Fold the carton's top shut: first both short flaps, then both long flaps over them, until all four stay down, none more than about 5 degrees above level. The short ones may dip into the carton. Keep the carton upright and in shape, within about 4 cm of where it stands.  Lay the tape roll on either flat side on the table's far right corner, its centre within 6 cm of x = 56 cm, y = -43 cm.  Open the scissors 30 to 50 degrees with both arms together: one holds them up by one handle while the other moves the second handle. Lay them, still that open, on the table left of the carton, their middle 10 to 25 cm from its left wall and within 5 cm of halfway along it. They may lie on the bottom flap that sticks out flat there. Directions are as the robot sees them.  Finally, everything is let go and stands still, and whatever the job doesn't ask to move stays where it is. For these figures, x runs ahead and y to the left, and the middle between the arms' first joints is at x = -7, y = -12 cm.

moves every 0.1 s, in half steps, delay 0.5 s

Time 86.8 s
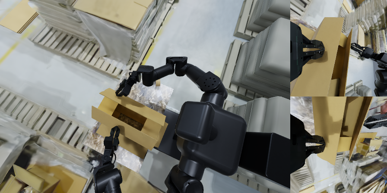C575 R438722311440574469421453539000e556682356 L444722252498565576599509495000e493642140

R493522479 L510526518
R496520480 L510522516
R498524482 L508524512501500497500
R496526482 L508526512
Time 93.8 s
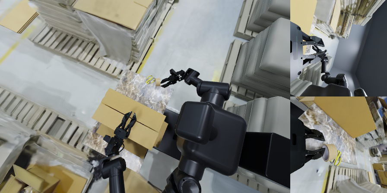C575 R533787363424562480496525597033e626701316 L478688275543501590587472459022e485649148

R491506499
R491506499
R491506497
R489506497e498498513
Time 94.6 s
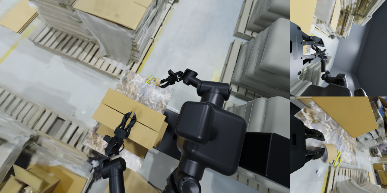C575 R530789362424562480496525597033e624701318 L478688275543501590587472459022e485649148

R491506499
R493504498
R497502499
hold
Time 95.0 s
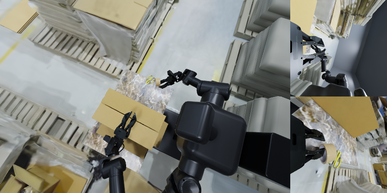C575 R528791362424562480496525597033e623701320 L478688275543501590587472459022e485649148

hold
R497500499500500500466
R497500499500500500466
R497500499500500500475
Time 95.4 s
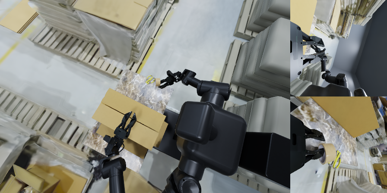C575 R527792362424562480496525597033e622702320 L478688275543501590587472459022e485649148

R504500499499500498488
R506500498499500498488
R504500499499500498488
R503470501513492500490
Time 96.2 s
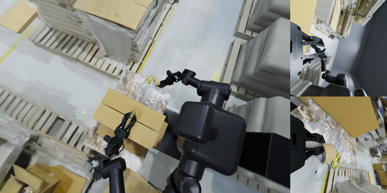C575 R527791361424562480495525597012e623701320 L478688275543501590587472459022e485649148

R462460513534482501490
R474478504517488501490
R491490499
hold
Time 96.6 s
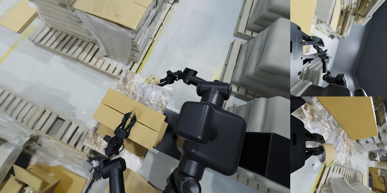C575 R525781362425565485486506599012e629698320 L478688275543501590587472459022e485649148

hold
hold
R496500499502498499490e498502501
R489506497506496500490e492504503
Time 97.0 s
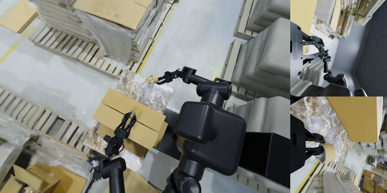C575 R520775364426567490476489597012e631695323 L478688275543501590587472459022e485649148

R477512493510492499490e483510506
R465516489512486498490e474516511
R450518489516480499490e465520514
R441520488523476499490e458522518
R431522483527472499490e450522521
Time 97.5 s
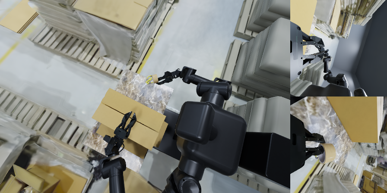C575 R520775364426567490475488596012e630696323 L478688275543501590587472459022e485649148

R424522481531468498490e444522523
R418520481535464497490e437522525
R414516482539460497490e431518527
R412514483542458499490e427514529
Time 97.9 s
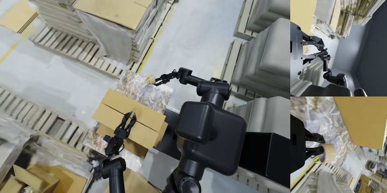C575 R513779362429570489464478591012e624699325 L478688275543501590587472459022e485649148

R413514487545456496490e424510530
R415512491549452494490e422506532
R415506499549450494490e420500533
R421502510551452494490e422496532
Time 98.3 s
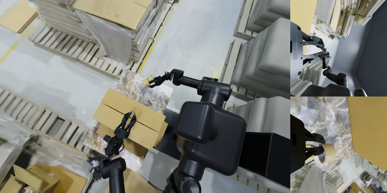C575 R499785358434575490442460571012e613703330 L478688275543501590587472459022e485649148

R427498520554454492490e424490532
R432496529554454492490e427486529
R437492540554456490490e429482528
R446486554553460489490e434478529
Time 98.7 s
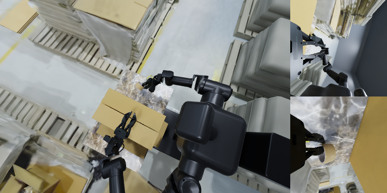C575 R484790355441581495422445531012e599705335 L478688275543501590587472459022e485649148

R450480559551462489490e439476527
R456476565549466490490e446474522
R462472568547472489490e452476520
R467470566541476490490e458476518
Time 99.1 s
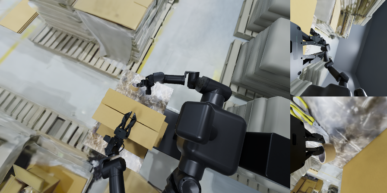C575 R471791360447584508416449481012e584703341 L478688275543501590587472459022e485649148

R472470560535480490490e465478516
R479474551529484492490e472482511
R483478537521490495490e480486509
R491486522512494498490e489492506
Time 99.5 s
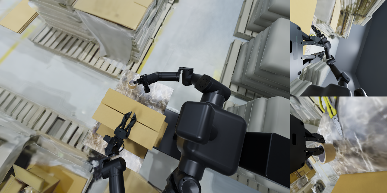C575 R464789372450583526423471443012e573698346 L478688275543501590587472459022e485649148

R495492510e494496502
R497498505
R498498501
hold
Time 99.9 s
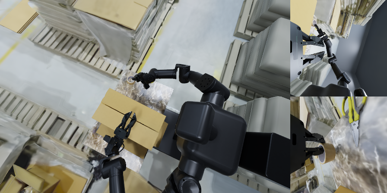C575 R459784383452579538430492429012e567695348 L478688275543501590587472459022e485649148

hold
hold
hold
R498512501
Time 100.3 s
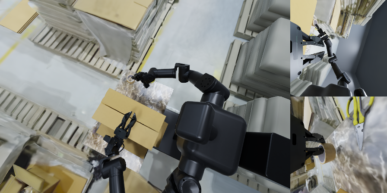C575 R459783385451578540431495428012e565694349 L478688275543501590587472459022e485649148

R498524501
R499520498
R499518496
R496522499
R499518498
R497518499
R496522499
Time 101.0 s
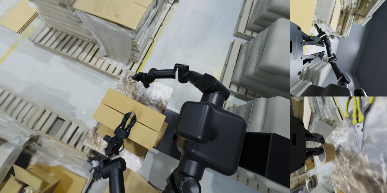C575 R459786385451578540431495427012e564694348 L478688275543501590587472459022e485649148

R499518496
R497518497
R496522501
R499518498
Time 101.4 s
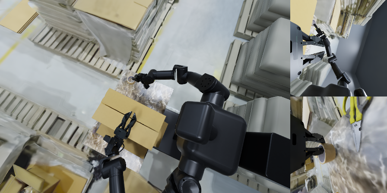C575 R459790385451578540432495427012e563695346 L478688275543501590587472459022e485649148

R497506497499500498514
R496498499500500500511
R497498499500500500509
hold
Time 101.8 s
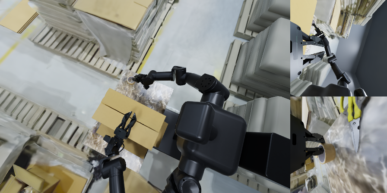C575 R458794385451577540432495427012e560696344 L478688275543501590587472459022e485649148

hold
hold
hold
R509458497500502500500
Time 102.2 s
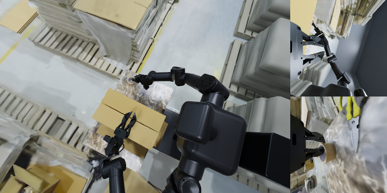C575 R458795385452578540431495427020e559696343 L478688275543501590587472459022e485649148

R517412494498504501500
R531420504488514502500
R546450512478524503500
R544476513482520502500
R536486513487514500500
R530490509489512499500
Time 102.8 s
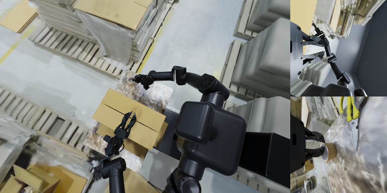C575 R459789384453578540430495428021e562695345 L478688275543501590587472459022e485649148

R528488509490512501500
R524490509492512501500
R535482511485520499500
R546470512479528501500
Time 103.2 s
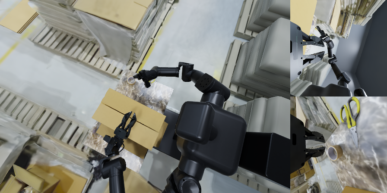C575 R466780385457582537422486439021e573694351 L478688275543501590587472459022e485649148

R553464520479530501500
R558470514478530499500
R534482512487518500500
R511494507498506501500
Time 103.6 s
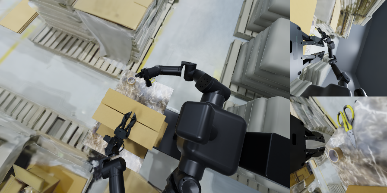C575 R472778386460585533416481448021e577693353 L478688275543501590587472459022e485649148

hold
hold
hold
hold
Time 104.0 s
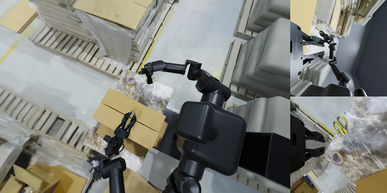C575 R481771388467590528408476469021e584692354 L478688275543501590587472459022e485649148

R501504502496504501500e498500501
R501514502489514499500e490500501
R501528504481530500500e477498501
R502538506476542498500e466498501
R514548510472550492500e460496501
R523550513470558491500e456492502
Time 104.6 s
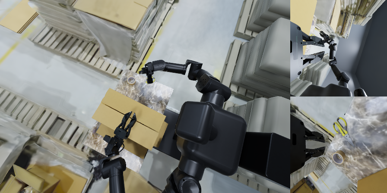C575 R482771389467590527408475471021e584692354 L478688275543501590587472459022e485649148

R537550515471562489500e456490502
R547548514473562484500e456490502
R550540511477558482500e458488499
R545528508482550483500e462488500
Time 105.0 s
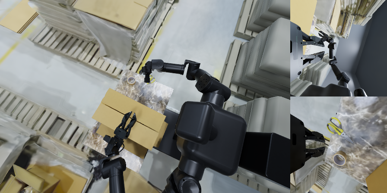C575 R484778389475595520403474499021e580692354 L478688275543501590587472459022e485649148

R537518504487538487500e471490501
R522508503493522492500e484494501
R508502504499508496500e492496501
hold
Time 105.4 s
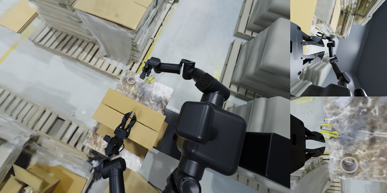C575 R493789391491599507413488547021e572691354 L478688275543501590587472459022e485649148

hold
hold
hold
hold
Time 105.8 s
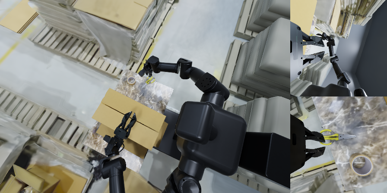C575 R500793392500600500426500567021e567689354 L478688275543501590587472459022e485649148

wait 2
R500508500
R502514499
R501514496
R499512496
R499512498
R499512498
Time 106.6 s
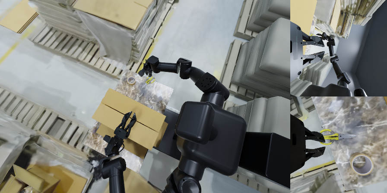C575 R500793392500600500426500567021e567689354 L478688275543501590587472459022e485649148

R499508498
R499508498
R499508498
R499510498
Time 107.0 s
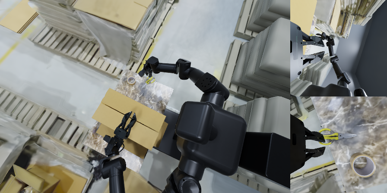C575 R500795392500600500426500568021e565690353 L478688275543501590587472459022e485649148

R499510498
R499510498
R499510498
R499510498
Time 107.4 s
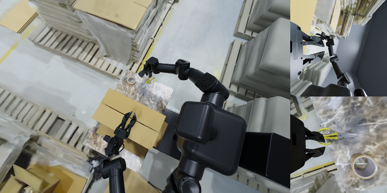C575 R500797392500600500426500568021e564690352 L478688275543501590587472459022e485649148

R499508498
R499508498
R499506498
hold
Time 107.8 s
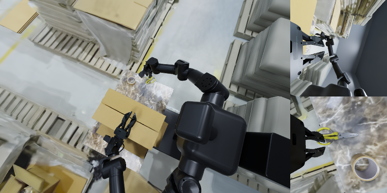C575 R500799392500600500426500568021e563690352 L478688275543501590587472459022e485649148

hold
hold
hold
hold
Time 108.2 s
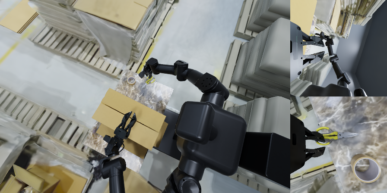C575 R500801392500600500426500568021e561690351 L478688275543501590587472459022e485649148

R500500500500500500478
R500500500500500500478
R500500500500500500485
R500500500500500500490
R500500500500500500490
R500500500500500500490
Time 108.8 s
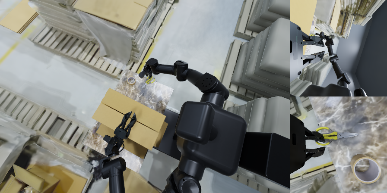C575 R500801392500600500426500567018e561690351 L478688275543501590587472459022e485649148

R492464475489500510490
R481426449477500518490
R482410447474500523490
R484412446474500523490
R487416441473500520490
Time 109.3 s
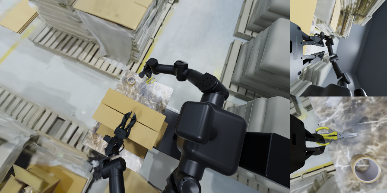C575 R500801392500600500426500567010e562690351 L478688275543501590587472459022e485649148

R484416440473500520490
R478418436473500520490
R480420433474498517490
R476422430474498517490
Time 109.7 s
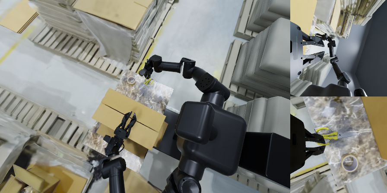C575 R495787381486598484426501567010e574689356 L478688275543501590587472459022e485649148

R475422430474500517490
R476422428473500515490
R475422426472498516490
R472424423472498516490
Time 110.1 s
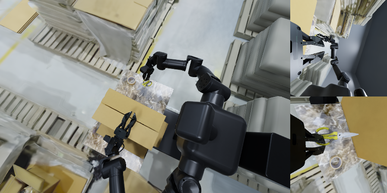C575 R491770367473589464425504566010e584687359 L478688275543501590587472459022e485649148

R472426423473498513490
R473424420473496513490
R472420423471496514490
R472422423470498512490
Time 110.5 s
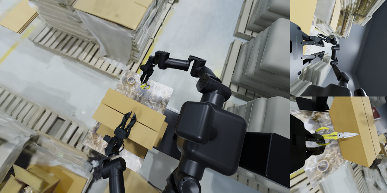C575 R485754352463577448424508565010e588688358 L478688275543501590587472459022e485649148

R470422422472498511490
R471422421473496513490
R470418422471496514490
R468418424470496512490
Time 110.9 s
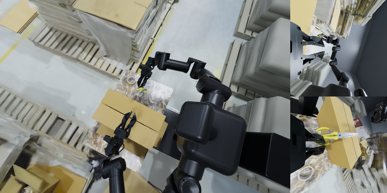C575 R480738335458561433422513561010e588691355 L478688275543501590587472459022e485649148

R468416424470496512490
R468414424470496512490
R470414424468496513490
R472414423468494513490
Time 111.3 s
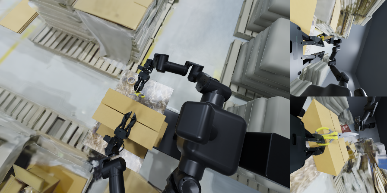C575 R474724319456542421419519556010e585696351 L478688275543501590587472459022e485649148

R473414425470494510490
R483446455481496506490
R495478485495498504490
R500496500
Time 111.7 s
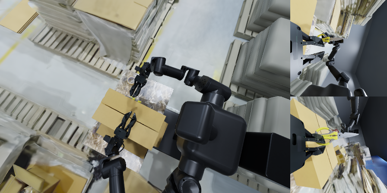C575 R468708303455521413416525549010e580701344 L478688275543501590587472459022e485649148

R500496500
R500496500
R500496500
R500496500
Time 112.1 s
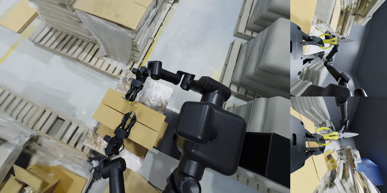C575 R464696292457504410414528542010e574704337 L478688275543501590587472459022e485649148

hold
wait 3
L508510523497502505500
L516518547497504509500
L522510554499504504500
